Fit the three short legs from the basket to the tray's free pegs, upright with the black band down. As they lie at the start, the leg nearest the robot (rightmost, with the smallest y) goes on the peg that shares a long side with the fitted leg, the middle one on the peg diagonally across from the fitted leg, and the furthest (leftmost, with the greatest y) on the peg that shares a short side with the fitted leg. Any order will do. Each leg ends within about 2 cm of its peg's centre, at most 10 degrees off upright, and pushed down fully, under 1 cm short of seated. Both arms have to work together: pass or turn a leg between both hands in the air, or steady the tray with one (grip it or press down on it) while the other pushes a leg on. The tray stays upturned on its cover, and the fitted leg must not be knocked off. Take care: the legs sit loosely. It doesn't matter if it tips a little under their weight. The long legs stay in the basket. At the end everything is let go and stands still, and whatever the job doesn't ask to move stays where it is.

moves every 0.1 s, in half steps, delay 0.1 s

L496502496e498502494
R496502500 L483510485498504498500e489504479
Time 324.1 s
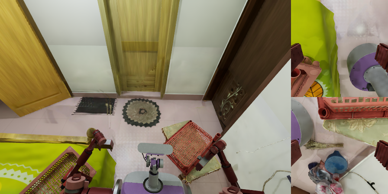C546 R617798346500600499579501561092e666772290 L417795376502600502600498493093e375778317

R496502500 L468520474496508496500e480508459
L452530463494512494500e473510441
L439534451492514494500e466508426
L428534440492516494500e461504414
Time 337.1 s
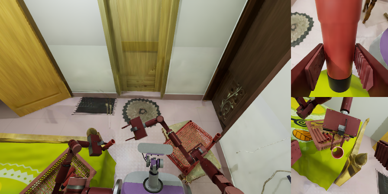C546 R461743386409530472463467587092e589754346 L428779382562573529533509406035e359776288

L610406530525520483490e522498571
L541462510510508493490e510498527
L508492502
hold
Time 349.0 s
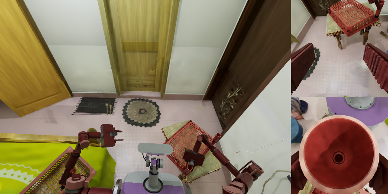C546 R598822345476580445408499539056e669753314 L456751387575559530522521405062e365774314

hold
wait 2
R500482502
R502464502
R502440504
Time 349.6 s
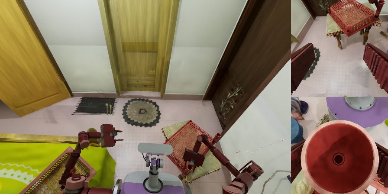C546 R597820345476579444408499539067e669752314 L456751387575559530522521405062e365774314

R502422508
R502416508
R502416508
R502452506
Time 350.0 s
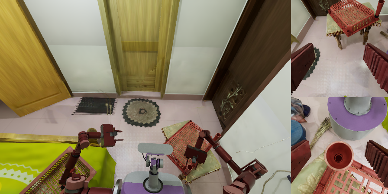C546 R598804346476579444408499539067e671748316 L456751387575559530522521405062e365774314

R500488502
hold
hold
L480512507498496502500e495502490
L427546522490484509500e486506465
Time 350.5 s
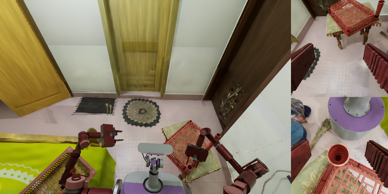C546 R598800347476580445408498538067e672746317 L456751387575559530522521405062e365774312

L356590530479470515500e474510431
L287628518469458520500e464508400
L235654485461452524500e457502378
L204664433454450529500e454488366
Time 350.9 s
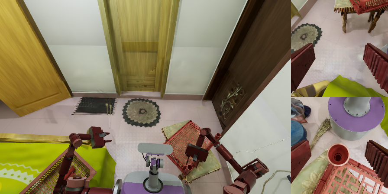C546 R598800347476580445408499538067e672746317 L420772391558573535543509410062e360775298

L325590446471472518500e474488425
L327582416467472518500e474480425
L249600358455460525500e464466394
L237586317449458525500e463456386
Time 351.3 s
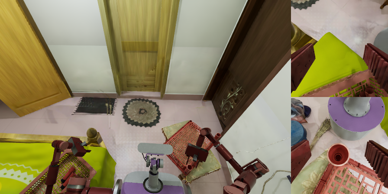C546 R598800347476580445408499538067e672746317 L371797374536590525566494425062e352772277

L291550322455466519500e471454408
L351524356467476514500e478460433
L415510409480486509500e488476459
L470502466492494502500e497490484
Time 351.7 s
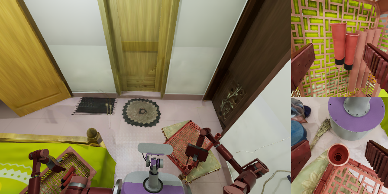C546 R598800347476580445408499538067e672746317 L331807341520598504582485445062e347764259

L494500494
hold
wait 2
L502546496500502494500e510506491
L505634480497502484500e523518481
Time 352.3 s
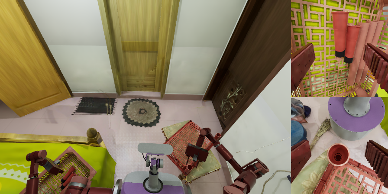C546 R598800347476580445408499538067e672746317 L329808339520598503583484446062e346763257

L508652467493500482500e527520478
L509576479496500492500e514510491
L502514494
hold
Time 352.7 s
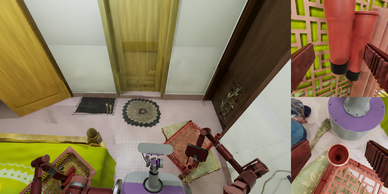C546 R598800347476580445408499538067e672746317 L330830334529596499581475446062e350766255

hold
hold
L504506500500500500488
L506512500502500500488
L506518500
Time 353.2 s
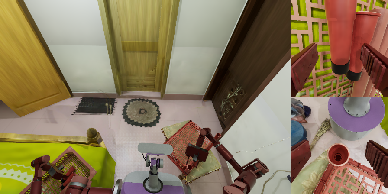C546 R598800347476580445408499538067e672746317 L330830335528596499581476446054e350766255

L508522500
L506520500
L504516500
L504512500500500500494
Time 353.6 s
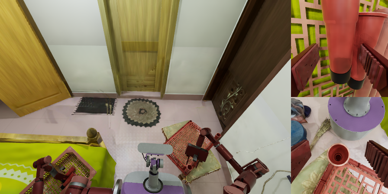C546 R598800347476580445408499538067e672746317 L331833335528596500581477446051e352767254

L504510500500500500494
L502506500500500500460
L500502500500500500460
L500500500500500500467
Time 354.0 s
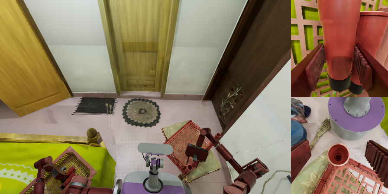C546 R598800347476580445408499538067e672746317 L332836335528596501581477446034e352768254

L500500500500500500467
L500500500500500500467
L498486500
L496474498
L498456500
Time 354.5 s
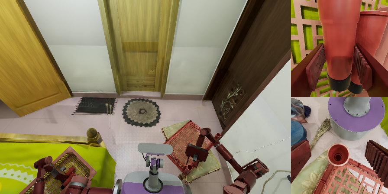C546 R598800347476580445408499538067e672746317 L332835335528596500581476446034e352767254

L500438504
L519428513500502502490
L535424520
L550424525500504504490
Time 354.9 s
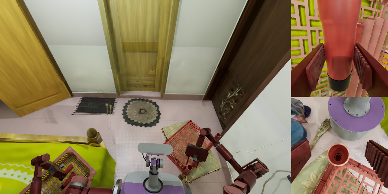C546 R598800347476580445408499538067e672746317 L334821336528596500581477446034e349765255

L556428529
L558428529500504504490
L558426531500504504490
L531458518
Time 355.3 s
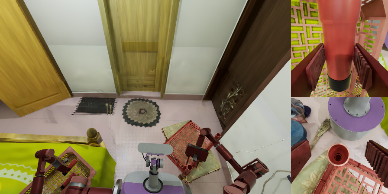C546 R598800347476580445408499538067e672746317 L346805342525597499580479444034e347764260

L506490506
hold
hold
R486500509500502502500e494504504
R446500529502508508500e475516519
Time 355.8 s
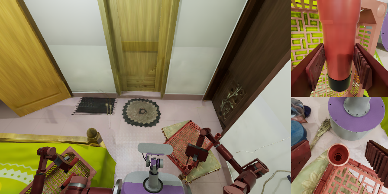C546 R598800347475579445408498539067e670746318 L349801344524597500580480443034e345763262

R391498556507514518500e450532535
R338488578507520526500e423544549
R297472588504526532500e397548560
R261450592502530536500e375548563
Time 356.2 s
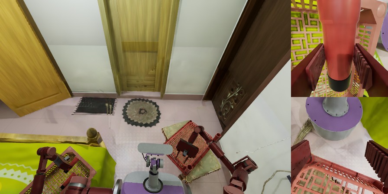C546 R577799357461578451413487548067e661752324 L349801344524597500580480443034e345763262

R241424589496532540500e355542563
R236400581488532543500e345532553
R237376565483532545500e336522546
R254364548478528543500e340510531
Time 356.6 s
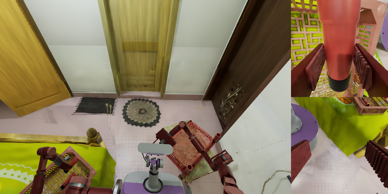C546 R516781378426556463439466571067e628761338 L349801344524597500580480443034e345763262

R275360531476522539500e345498523
R311368517476518531500e362490512
R348384507477514525500e386486505
R390410500481510521500e416488499
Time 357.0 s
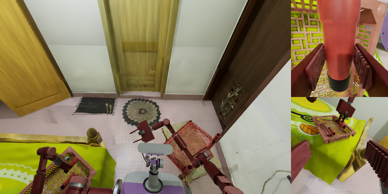C546 R475755385410530469460466585067e599761342 L349801344524597500580480443034e345763262

R438446498489504513500e452492499
R478480499e482496499
R496496500
hold
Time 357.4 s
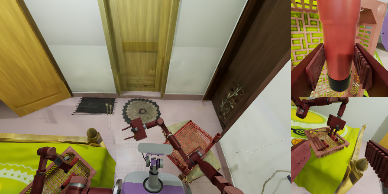C546 R460743385406519471467470590067e587759342 L349801344524597500580480443034e346764263

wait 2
L523500521508506498490e504506508
L589494577523520489490e516524531
L672476636543536477490e528542566
L742442668558548469490e542550594
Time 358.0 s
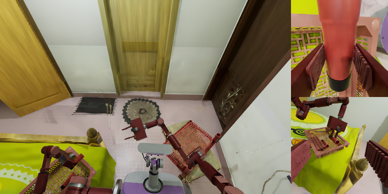C546 R460743385406519471467470590067e587759342 L362800355530595508572483433034e348766268

L792398663568556462490e551550613
L675428586539532478490e532526570
L674414558537532478490e532518572
L740366558552546469490e544520600
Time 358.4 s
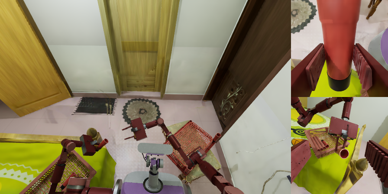C546 R460743385406519471467470590067e587759342 L411784382556578528544501410034e356775286

L728360531548544469490e544514598
L635412506527526482490e528504561
L550464501510510493490e509500525
L508494500
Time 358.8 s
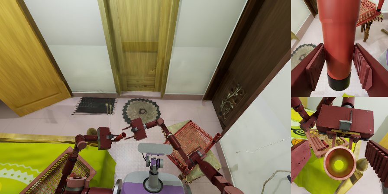C546 R460743385406519471467470590067e587759342 L448762387575559531523521405034e363777301

hold
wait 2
L508486496
L514474493
L526460494
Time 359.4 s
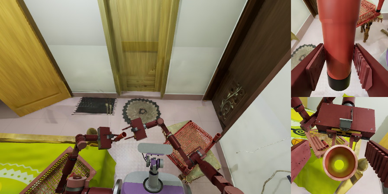C546 R460743385406519471467470590067e587759342 L449760387575559531523521405034e363776303

L538452498
L532460500
L520472501
L510488499
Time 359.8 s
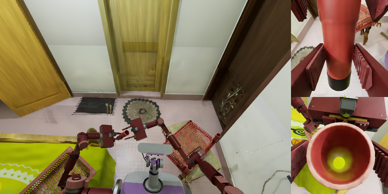C546 R460743385406519471467470590067e587759342 L455751386575558531523521405034e364774311

L502496500
hold
hold
R500500500500500500460
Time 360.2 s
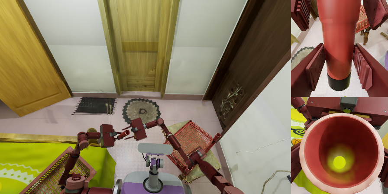C546 R460743385406519471467470590067e587759342 L456750386575558531523521405034e365774313

R500500498500500500460
R500500500500500500460
R500500500500500500463
R500500500500500500463
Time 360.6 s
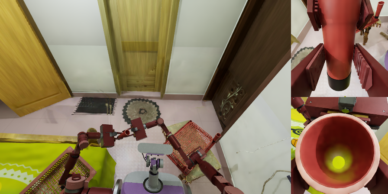C546 R460742385406518472467470590038e587759342 L456750386575558531522521405034e365774313

R500500500500500500463
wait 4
L500500500500500500529
L500500500500500500529
L500500500500500500521
hold
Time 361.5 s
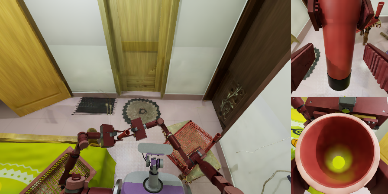C546 R460742385406518472467471590038e588759342 L456750386575558531523521405062e365774313

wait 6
R507510518498506496490e506500500
R530538568493520488490e518502503
R566572632485538479490e534502506
R611604686476554471490e550502507
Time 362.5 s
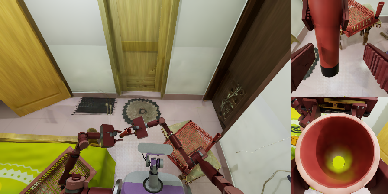C546 R463746391405522477472474592038e589759342 L456750386575558531523521405062e365774313

R665626721472568468490e563500508
R724640739470580466490e575500508
R642580636485546481490e544498503
R672580628483550481490e548496503
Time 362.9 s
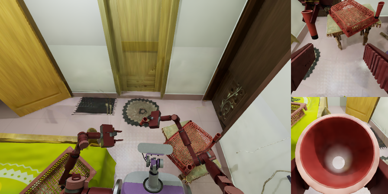C546 R500774440413545520520497598038e603759344 L456750386575558531523521405062e365774313

R785614680473582476490e572494502
R707578618485554483490e554496499
R714566590487552485490e550494499
R819582612481580481490e570488498
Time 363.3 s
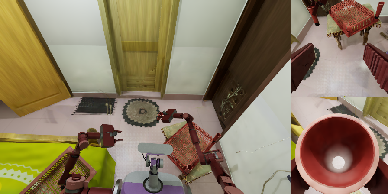C546 R544791468435560547561504579038e615758344 L456750386575558531523521405062e365774313

R716550564489550487490e548492497
R701534538491544490490e542490498
R775542540489562489490e558486495
R780534524491560488490e560484493
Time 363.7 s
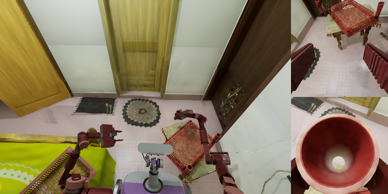C546 R599803482466570562590504544038e625756344 L456750386575558531523521405062e365774313

R715520506495546490490e544488493
R620510499498526494490e526494494
R542504500500508498490e508496500
R506500500
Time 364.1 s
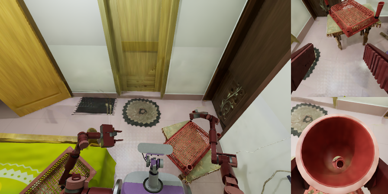C546 R636807484489574567599499517038e634754343 L456750386575558531523521405062e365774313

hold
hold
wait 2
R502506500
R502514500
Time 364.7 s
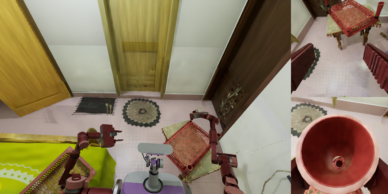C546 R637806484489573567599499517038e634754343 L456750386575558531523521405062e365774313

R502516500
R500516500
R500514500
R500512500
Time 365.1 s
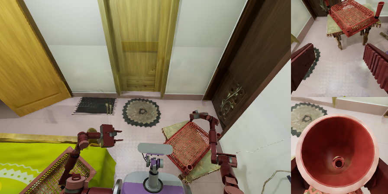C546 R637810485489573567599499517038e633754343 L456750386575558531523521405062e365774313

R500510498
R502508498
R502508500
R500508500
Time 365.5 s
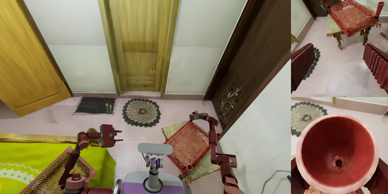C546 R637812484489573567599499517038e633754343 L456750386575558531523521405062e365774313

R498508500
R500506500
R500506500
R500504500
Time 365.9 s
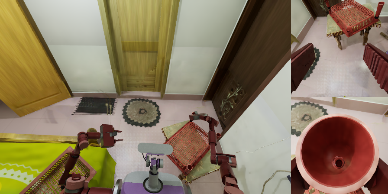C546 R637813484489574567599499517038e633755343 L456750386575558531523521405062e365774313

R500504500
R500504500
R500504500
R500506500
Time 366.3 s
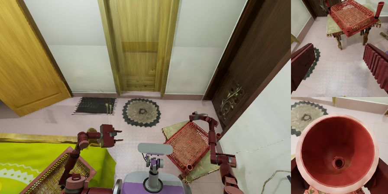C546 R637814484489573567599499517038e633755343 L456750386575558531523521405062e365774313

R500504500
R500504500
R500506500
R500504500
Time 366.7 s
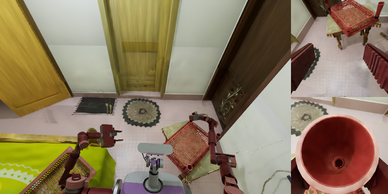C546 R637815484489574567599499517038e632755343 L456750386575558531523521405062e365774313

R500504500
R500506500
hold
hold
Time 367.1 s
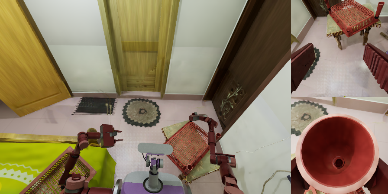C546 R637817484489574567599499517038e632755343 L456750386575558531523521405062e365774313

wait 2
R502502500
R502504500
R502504502
R500502502
